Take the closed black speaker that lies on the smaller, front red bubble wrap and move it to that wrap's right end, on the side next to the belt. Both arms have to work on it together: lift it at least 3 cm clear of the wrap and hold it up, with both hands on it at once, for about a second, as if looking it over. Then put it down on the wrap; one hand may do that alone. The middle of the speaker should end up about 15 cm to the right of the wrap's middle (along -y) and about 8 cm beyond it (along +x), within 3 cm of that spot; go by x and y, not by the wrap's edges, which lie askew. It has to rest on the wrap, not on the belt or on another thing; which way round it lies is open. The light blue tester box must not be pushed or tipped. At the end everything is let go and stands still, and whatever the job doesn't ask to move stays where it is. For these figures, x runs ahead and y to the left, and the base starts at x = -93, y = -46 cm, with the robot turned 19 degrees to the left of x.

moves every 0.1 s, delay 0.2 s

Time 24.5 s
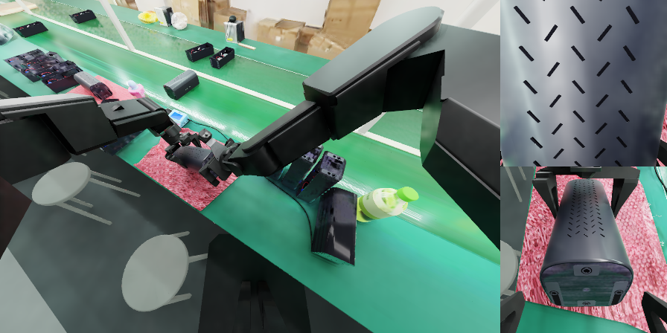C559 R469602312439570537553501585099e553522314 L442624329549582469447500415092e398538291

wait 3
R497504502
R494508504
R492512505
R491515504e501523499
R492519502e503529498
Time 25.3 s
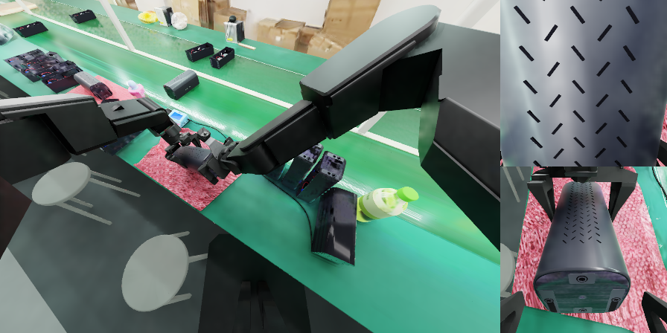C559 R467603314440570538553500585099e551523313 L442624329549582469447500415092e398538291

R491519501497501502500
R491514506
R491513508
R493511501500500500460e500519497
R498508498500500500460e505516498
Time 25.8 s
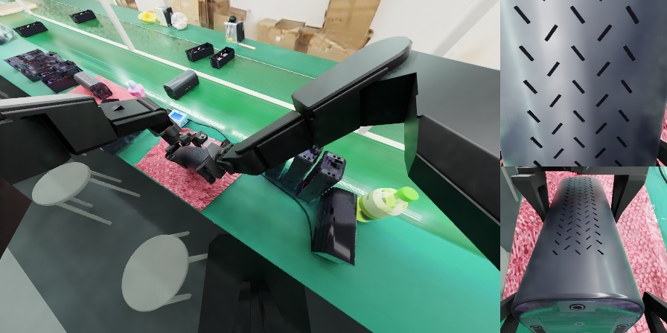C559 R462610317440570538553500585099e550530313 L442624329549582470447500415092e398538291

R501505497499501501460
R502504498499500500460 L503499500
R502505498499501500460 L503499500
R502499499 L503494500
R502494498 L502490500
